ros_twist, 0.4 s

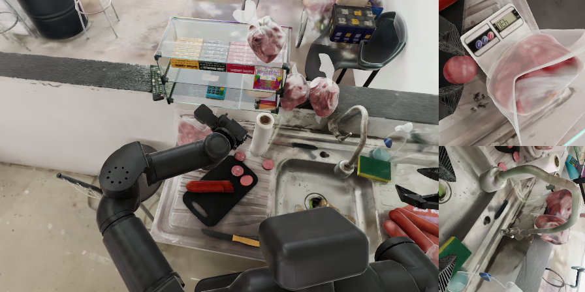R 270 -444 245, 74 30 -60, 38 -93 1, 95. L 531 83 111, 33 13 -94, 65 -75 12, 40. Camera 36 147 977, 50 -7 -86, -15 -99 0

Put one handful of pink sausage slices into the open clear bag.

right_twist: {linear: {x: 0.000, y: 0.000, z: 0.000}, angular: {x: 0.00, y: 0.00, z: 0.00}}
right_gripper: {position: 0.095}
left_twist: {linear: {x: 0.099, y: 0.040, z: 0.193}, angular: {x: 0.02, y: -0.63, z: 0.35}}
left_gripper: {position: 0.037}
